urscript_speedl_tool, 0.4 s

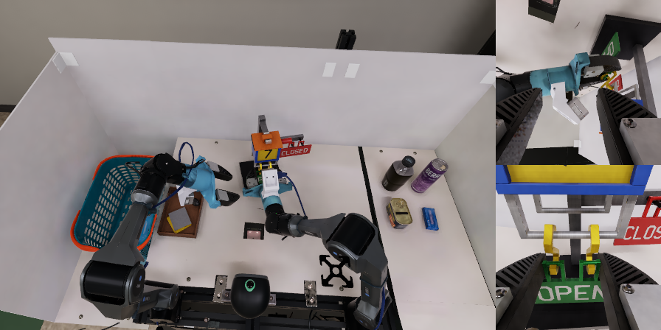R 64 842 558, -15 27 95, 99 1 15, 56. L -42 736 431, 67 71 22, -32 1 95, 60. Camera 952, 1 82 57, 100 -1 0

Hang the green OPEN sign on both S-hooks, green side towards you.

speedl(in_tool([0.002, 0.003, -0.002, -0.02, 0.02, -0.01]), a=5) # right
rq_move(52) # right
speedl(in_tool([0.000, 0.000, 0.000, 0.00, 0.00, 0.00]), a=5) # left
rq_move(97) # left
